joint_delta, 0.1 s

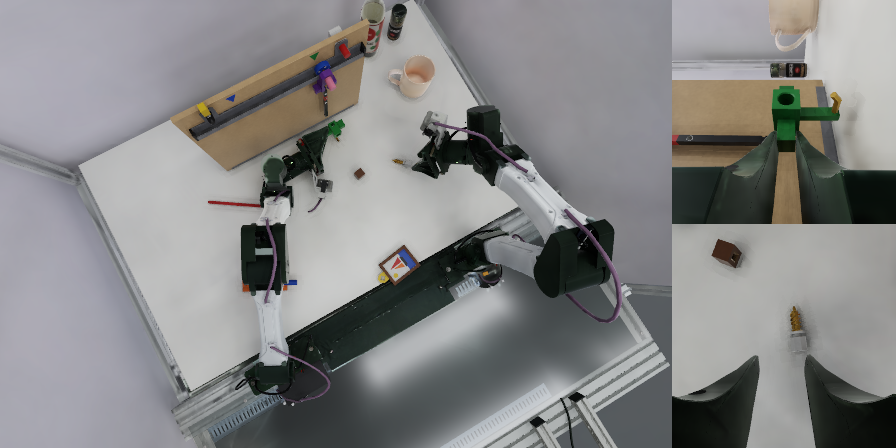R joints -13 77 41 -21 -42 -31, 300 -275 83, 56 55 -61, 57 -80 -19, 38. L joints -28 154 96 60 62 88, 491 -101 56, 1 -100 0, 0 0 -100, 14. Camera 166 55 958, 10 -6 -99, -49 -87 1

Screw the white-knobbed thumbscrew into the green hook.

R491509446581488414501 L509515518482520516486
